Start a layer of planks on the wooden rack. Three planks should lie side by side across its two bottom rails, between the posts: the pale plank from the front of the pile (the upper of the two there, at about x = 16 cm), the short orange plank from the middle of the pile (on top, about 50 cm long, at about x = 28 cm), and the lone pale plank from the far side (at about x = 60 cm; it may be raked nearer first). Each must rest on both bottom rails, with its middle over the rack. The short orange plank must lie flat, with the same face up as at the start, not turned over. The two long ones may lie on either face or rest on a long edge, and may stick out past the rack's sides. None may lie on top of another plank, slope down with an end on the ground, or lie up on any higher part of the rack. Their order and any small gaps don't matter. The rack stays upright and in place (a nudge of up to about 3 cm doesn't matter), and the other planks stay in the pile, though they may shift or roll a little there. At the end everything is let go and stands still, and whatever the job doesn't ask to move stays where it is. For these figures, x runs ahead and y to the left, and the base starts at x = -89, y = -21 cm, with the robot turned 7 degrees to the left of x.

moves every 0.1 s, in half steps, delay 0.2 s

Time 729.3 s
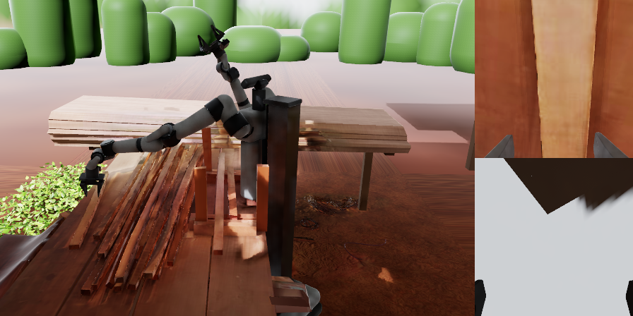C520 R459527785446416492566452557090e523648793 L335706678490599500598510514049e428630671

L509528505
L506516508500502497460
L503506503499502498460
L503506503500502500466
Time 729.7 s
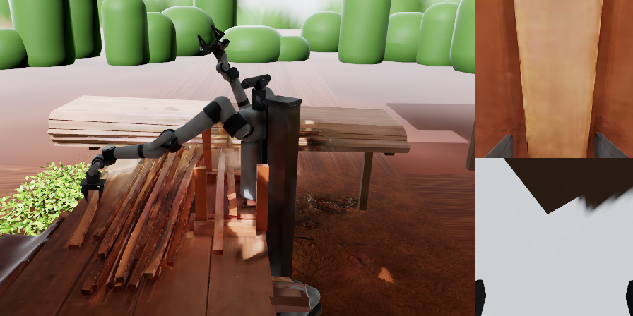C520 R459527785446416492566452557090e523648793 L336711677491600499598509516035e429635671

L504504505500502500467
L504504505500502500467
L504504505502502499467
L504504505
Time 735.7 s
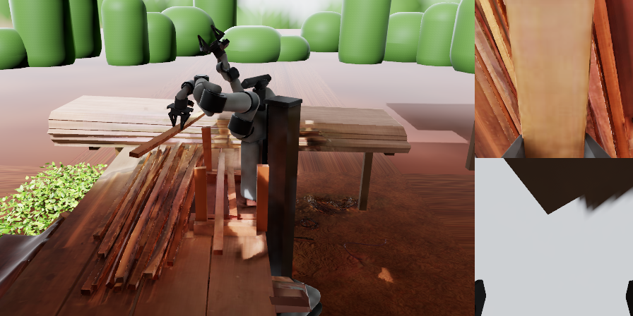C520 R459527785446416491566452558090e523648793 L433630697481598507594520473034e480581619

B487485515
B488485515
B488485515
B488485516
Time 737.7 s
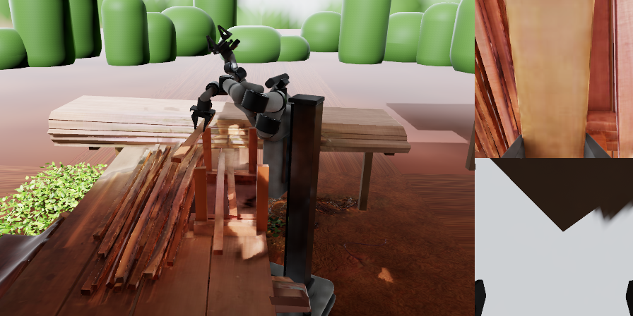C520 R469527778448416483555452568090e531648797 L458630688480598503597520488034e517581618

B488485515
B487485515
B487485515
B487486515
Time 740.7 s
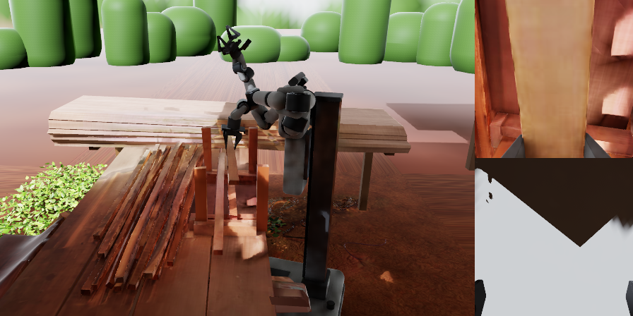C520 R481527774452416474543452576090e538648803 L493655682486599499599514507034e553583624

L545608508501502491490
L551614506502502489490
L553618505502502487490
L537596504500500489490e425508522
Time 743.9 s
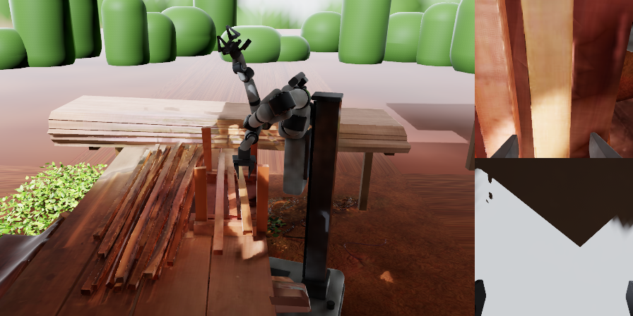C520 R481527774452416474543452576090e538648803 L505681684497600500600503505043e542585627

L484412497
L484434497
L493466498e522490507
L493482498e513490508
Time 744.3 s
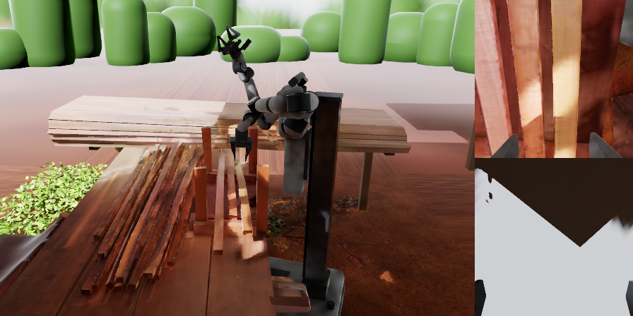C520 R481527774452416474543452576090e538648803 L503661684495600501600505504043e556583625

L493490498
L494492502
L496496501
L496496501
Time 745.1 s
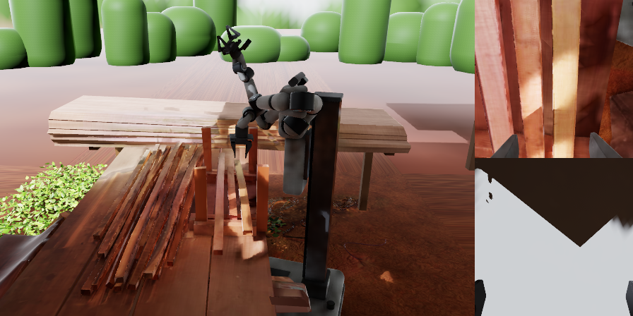C520 R481527774452416474543452576090e538648803 L502659683494600500600506506043e559583625

hold
hold
hold
hold
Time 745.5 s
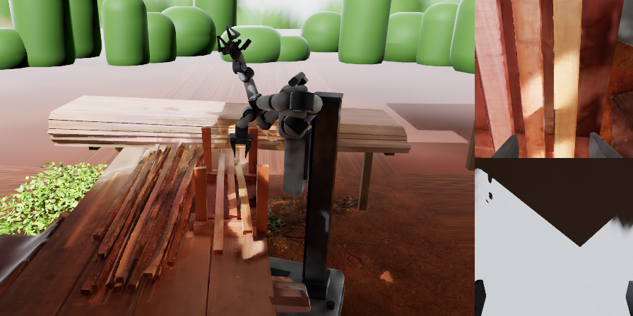C520 R481527774452416474543452576090e538648803 L502659683494600500600506505043e559583625

hold
hold
hold
hold
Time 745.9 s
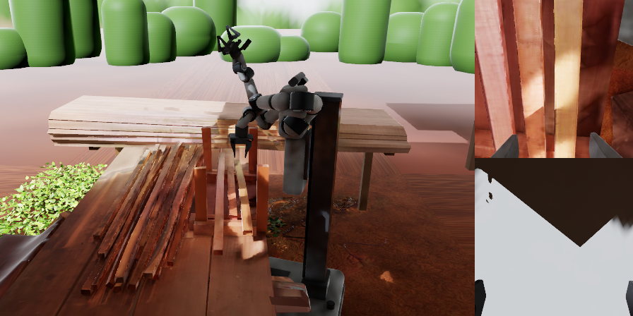C520 R481527774452416474543452576090e538648803 L502659683494600500600506505043e559583625

done
